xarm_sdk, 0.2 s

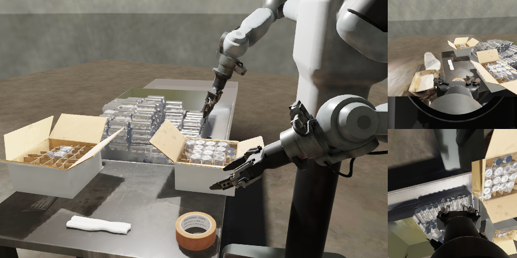R 380 -267 152, 35 0 -94, 23 97 9, 43. L 300 328 206, 79 -23 -56, -29 -96 -1, 89. Camera 283 920 553, 12 -92 -36, -99 -12 0
right.set_servo_cartesian([379.6, -267.3, 151.6, 174.7, 19.7, 164.6])
right.set_gripper_position(405)
left.set_servo_cartesian([300.2, 328.0, 205.6, -179.0, -55.8, -17.5])
left.set_gripper_position(850)

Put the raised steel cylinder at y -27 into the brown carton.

right.set_servo_cartesian([383.2, -290.3, 141.0, 175.1, 24.6, 165.4])
right.set_gripper_position(409)
